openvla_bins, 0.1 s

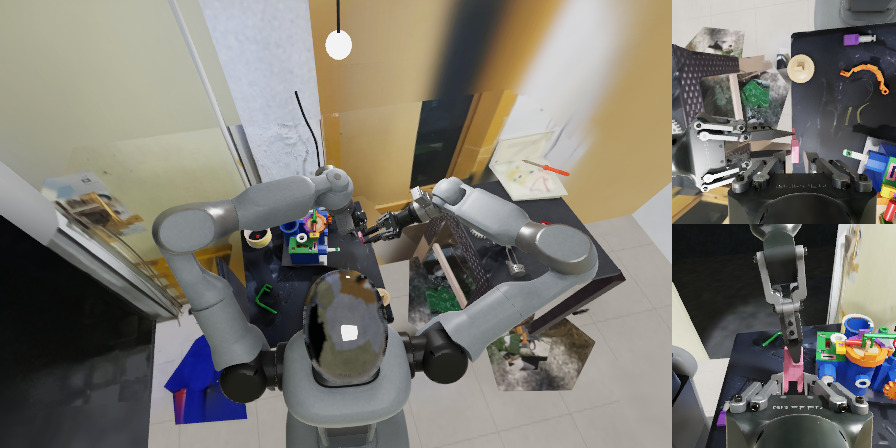R 95 47 1143, -81 44 39, -15 -80 59, 23. L 76 34 1121, 31 40 86, -93 33 17, 21. Camera 1247, -2 -54 -84

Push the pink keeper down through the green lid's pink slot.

128 128 128 128 128 128 19 128 128 129 128 128 128 45
